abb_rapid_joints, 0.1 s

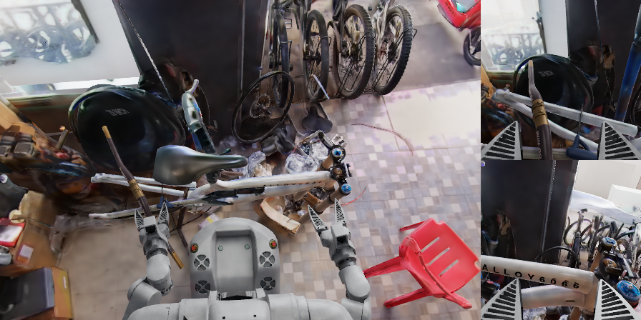R joints -144 4 31 -152 6 -21 30, 375 -328 1226, 92 11 -38, 18 -97 16, 91. L joints 136 30 -6 -157 -44 37 50, 391 325 1185, 81 27 -52, 26 -96 -9, 94. Camera 18 7 2434, 42 -2 -91, -3 -100 1
T_ROB_R: MoveAbsJ [-144.2,4.4,31.5,-152.4,5.6,-20.9,29.6], vmax, fine, tool0;
T_ROB_R: g_MoveTo 90.9;
T_ROB_L: MoveAbsJ [135.7,30.1,-5.7,-156.7,-43.6,37.5,49.8], vmax, fine, tool0;
T_ROB_L: g_MoveTo 94.1;

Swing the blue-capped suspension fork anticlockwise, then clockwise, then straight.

T_ROB_R: MoveAbsJ [-141.3,1.7,35.7,-147.3,10.3,-20.4,31.8], vmax, fine, tool0;
T_ROB_R: g_MoveTo 81.9;
T_ROB_L: MoveAbsJ [129.1,24.6,-4.4,-152.6,-47.2,40.8,53.5], vmax, fine, tool0;
T_ROB_L: g_MoveTo 86.4;
